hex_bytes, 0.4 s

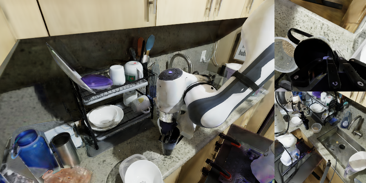R 124 503 403, 8 99 10, -52 13 -85, 8. Camera 803, -1 52 85, 100 2 0

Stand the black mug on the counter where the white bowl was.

7FE806800800800800FFF
